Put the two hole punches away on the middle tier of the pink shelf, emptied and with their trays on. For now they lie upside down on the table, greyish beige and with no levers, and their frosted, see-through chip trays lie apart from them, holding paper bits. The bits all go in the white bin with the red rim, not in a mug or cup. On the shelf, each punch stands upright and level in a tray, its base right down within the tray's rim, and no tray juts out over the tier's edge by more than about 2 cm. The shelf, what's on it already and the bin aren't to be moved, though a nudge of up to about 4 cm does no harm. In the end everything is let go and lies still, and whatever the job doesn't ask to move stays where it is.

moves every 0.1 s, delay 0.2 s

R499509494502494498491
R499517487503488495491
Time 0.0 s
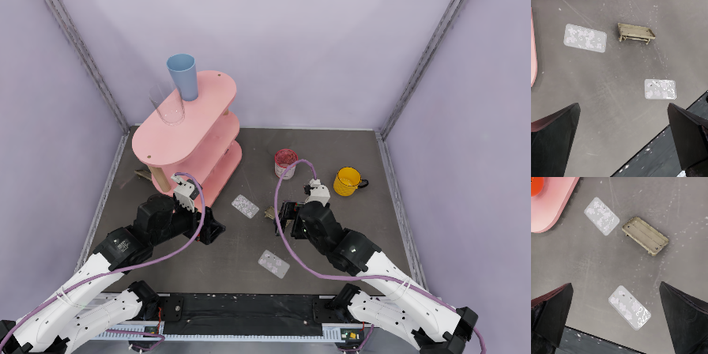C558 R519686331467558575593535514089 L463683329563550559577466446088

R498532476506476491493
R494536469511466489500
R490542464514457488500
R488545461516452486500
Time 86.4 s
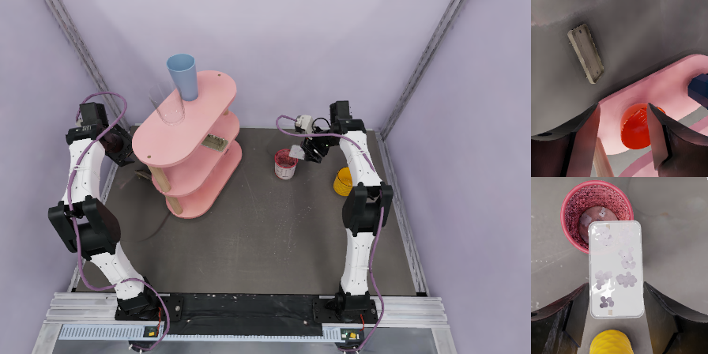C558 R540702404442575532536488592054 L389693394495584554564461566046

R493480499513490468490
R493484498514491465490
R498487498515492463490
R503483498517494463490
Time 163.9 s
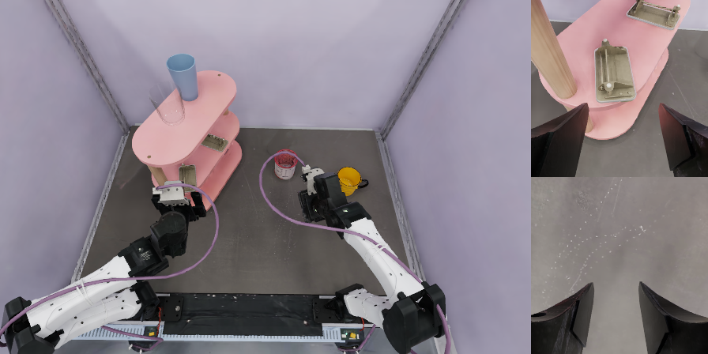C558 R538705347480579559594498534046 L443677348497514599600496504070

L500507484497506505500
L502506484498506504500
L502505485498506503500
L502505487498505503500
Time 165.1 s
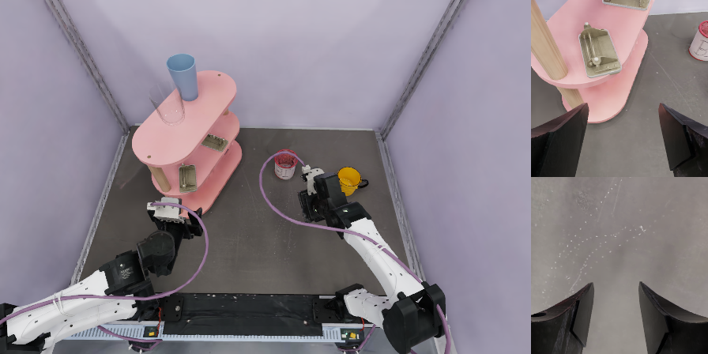C558 R538705347480579559594498534046 L445677337512515598599498488070

L499505498
L499505498
L499505498
L499505498
L499505498
L499504498
L498502499
L498501500
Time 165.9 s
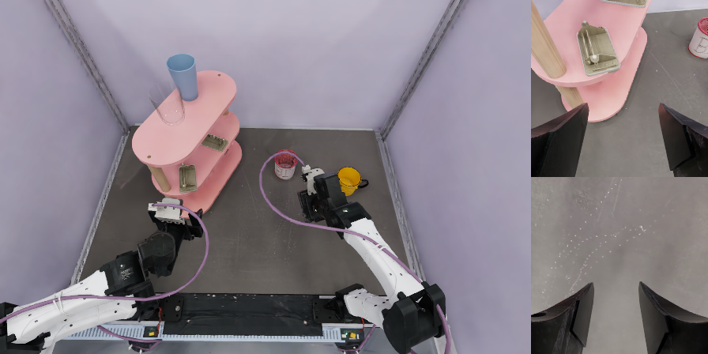C558 R538705347480579559594498534046 L445678336513516598599499487070

L498500500
L498500500
L498500500
L497500501
L497500501
L498500501
L498499501
L498499501
L498499501
L498499501
L498499501
L498499501
hold
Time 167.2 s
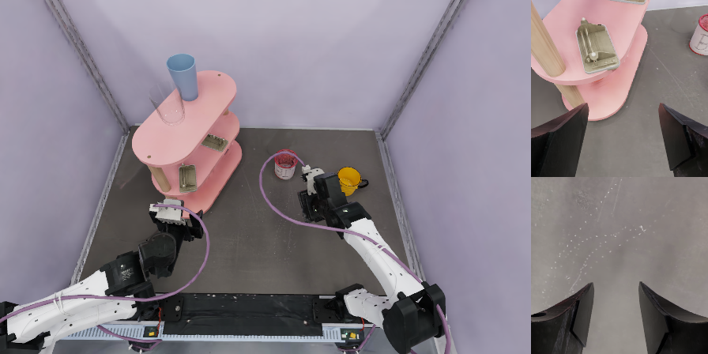C558 R538705347480579558594498534046 L445678336513517598599500487070

hold
hold
hold
hold
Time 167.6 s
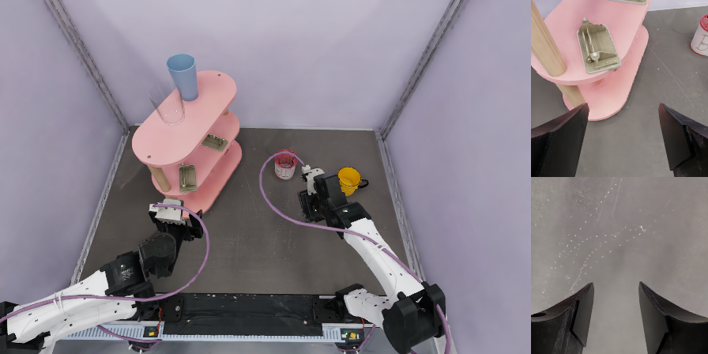C558 R538705347480579558594498534046 L445678336513516598599500487070

hold
hold
hold
hold
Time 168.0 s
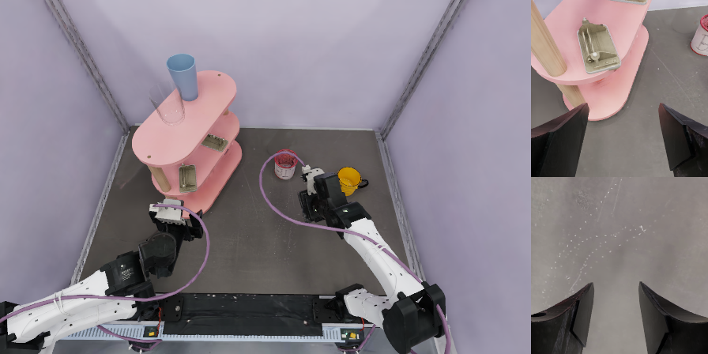C558 R538705347480579558594498534046 L445678336512517598599500487070

hold
hold
hold
hold
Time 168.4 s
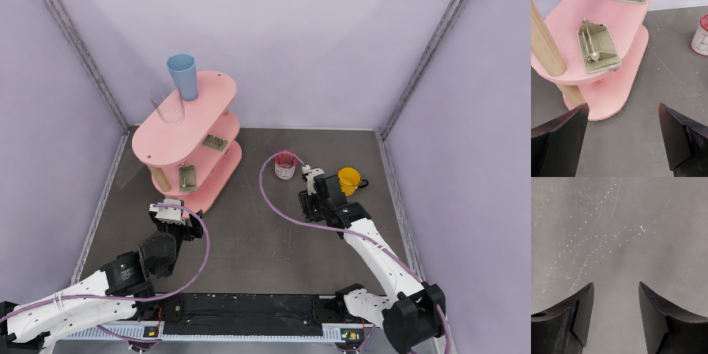C558 R538705347480579558594498534046 L445678336512517598599500487070

done
